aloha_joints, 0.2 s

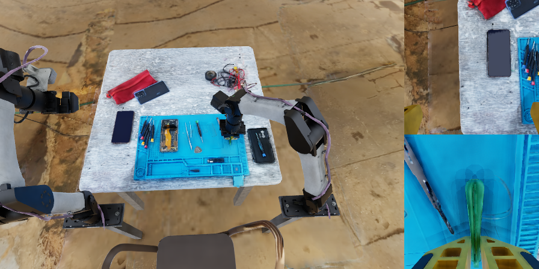R joints 42 122 92 -60 -1 47, 294 -131 27, -2 -1 -100, -8 -100 1, 8. L joints 12 76 97 -83 7 11, 274 439 311, 49 -2 -87, -1 -100 2, 94. Camera -170 13 876, 49 -3 -87, -5 -100 0
[0.214, 1.328, 1.700, -1.446, 0.121, 0.184, 1.00, 0.734, 2.137, 1.598, -1.050, -0.010, 0.819, 0.08]

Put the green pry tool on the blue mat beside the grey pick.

[0.214, 1.328, 1.700, -1.446, 0.121, 0.184, 1.00, 0.805, 2.143, 1.751, -1.168, -0.009, 0.869, 0.04]
